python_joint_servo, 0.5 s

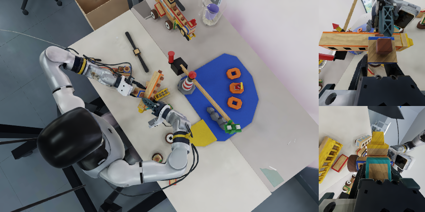R joints -82 -48 92 14 -64 -37 -49, 240 38 131, -26 93 -25, -46 11 88, 31. L joints -74 92 -104 -33 -45 -15 2, 247 70 128, 50 -75 -42, -85 -35 -38, 31. Camera 177 -135 900, 11 15 -98, 78 -63 0
right.servo_j([-1.437, -0.830, 1.608, 0.248, -1.109, -0.642, -0.859])
right.gripper.move(0.031)
left.servo_j([-1.286, 1.608, -1.818, -0.582, -0.788, -0.264, 0.029])
left.gripper.move(0.031)

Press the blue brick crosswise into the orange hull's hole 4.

right.servo_j([-1.434, -0.833, 1.609, 0.255, -1.117, -0.644, -0.861])
right.gripper.move(0.000)
left.servo_j([-1.288, 1.604, -1.818, -0.581, -0.795, -0.265, 0.033])
left.gripper.move(0.044)
